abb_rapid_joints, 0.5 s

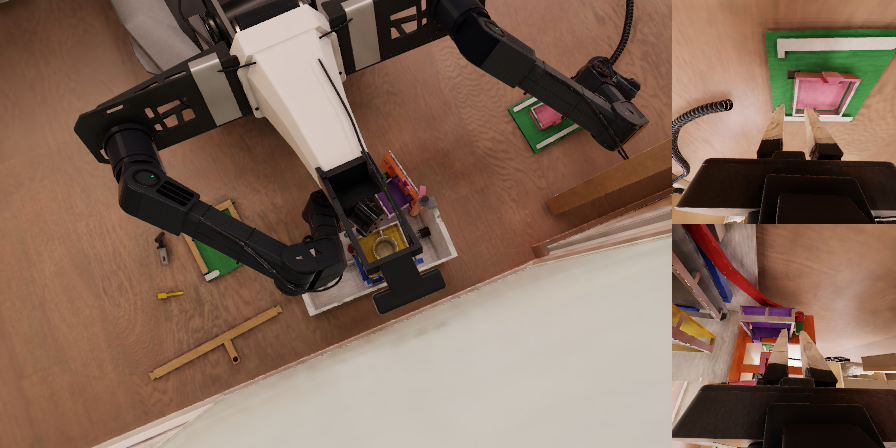R joints 54 138 -63 -49 -16 105, 104 84 115, -6 51 -86, -99 -16 -2, 14. L joints 51 144 -59 -47 -44 22, 89 636 56, 1 0 -100, 3 -100 0, 23. Camera 328 -115 1494, -13 6 -99, 42 91 0
T_ROB_R: MoveAbsJ [54.2,138.4,-62.7,-49.0,-16.3,105.3], vmax, fine, tool0;
T_ROB_R: g_MoveTo 13.5;
T_ROB_L: MoveAbsJ [50.8,144.5,-59.2,-47.4,-44.1,21.8], vmax, fine, tool0;
T_ROB_L: g_MoveTo 22.6;

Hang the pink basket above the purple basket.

T_ROB_R: MoveAbsJ [54.3,138.3,-62.7,-49.0,-16.4,105.4], vmax, fine, tool0;
T_ROB_R: g_MoveTo 13.7;
T_ROB_L: MoveAbsJ [48.7,147.8,-62.6,-48.1,-42.5,20.0], vmax, fine, tool0;
T_ROB_L: g_MoveTo 21.4;
